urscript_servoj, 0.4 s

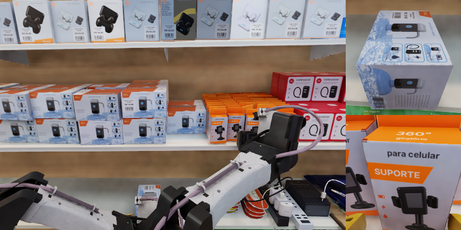R joints -51 71 78 -18 -50 -8, 319 -415 331, 99 1 -11, 1 -100 -1, 62. L joints -71 100 61 -8 -68 -45, 274 -83 75, 96 7 -26, 7 -100 -1, 93. Camera -321 -173 577, 96 1 -26, 1 -100 0
servoj([-0.8842, 1.2327, 1.3649, -0.3189, -0.8802, -0.1348]) # right
rq_move(86) # right
servoj([-1.2386, 1.7532, 1.0569, -0.1328, -1.1934, -0.7806]) # left
rq_move(3) # left

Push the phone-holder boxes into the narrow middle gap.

servoj([-0.9333, 1.2107, 1.3447, -0.3341, -0.9122, -0.1451]) # right
rq_move(83) # right
rq_move(0) # left
